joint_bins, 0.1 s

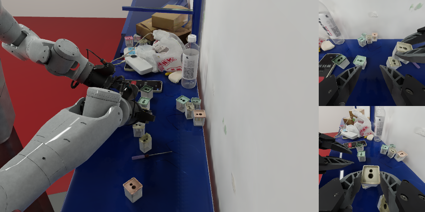R joints -64 -39 44 -115 48 39 8, 430 -36 90, 46 64 -61, 81 -58 0, 37. L joints 81 -50 -43 -129 -64 36 57, 405 67 78, 76 -20 -61, -26 -97 0, 47. Camera 341 -704 645, 17 77 -61, 98 -22 0

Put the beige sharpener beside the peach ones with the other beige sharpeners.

120 141 126 117 128 117 128 82 128 128 128 128 128 128 128 155
